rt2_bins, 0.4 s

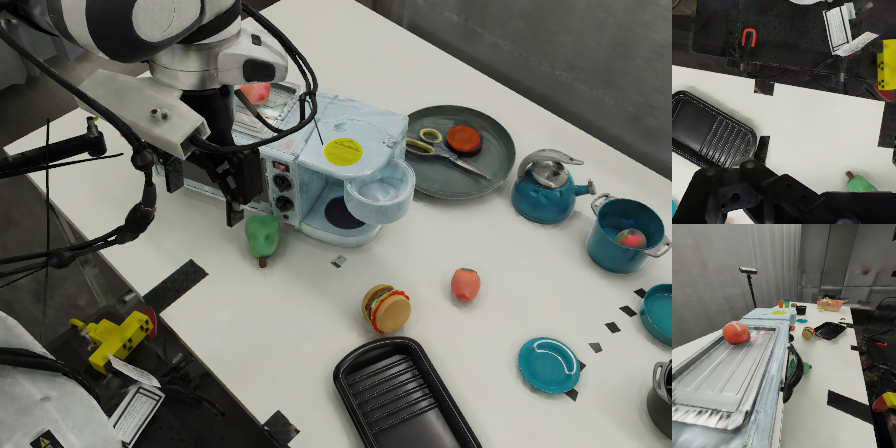R 274 54 406, -19 -8 -98, -15 99 -5, 88. Camera 29 -393 982, 45 44 -78, 70 -72 0

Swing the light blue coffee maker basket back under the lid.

0 161 124 122 130 125 128 0
